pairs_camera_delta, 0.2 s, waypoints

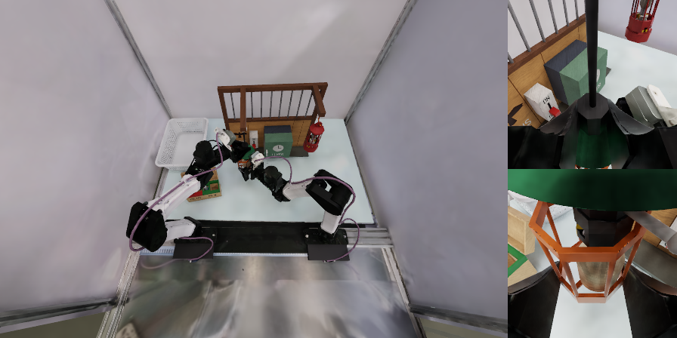R -44 -22 943, -70 -59 40, 71 -62 34, 64. L -33 -99 824, 83 -50 26, 56 71 -42, 28. Camera 961, -2 -50 -86

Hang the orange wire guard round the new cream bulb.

R: position x=+7 y=-1 z=+2 rotation rx=+0.2 ry=+3.5 rz=+7.9 grip=-40 | L: position x=+0 y=+0 z=+1 rotation rx=-0.2 ry=+0.0 rz=+0.1 grip=-28
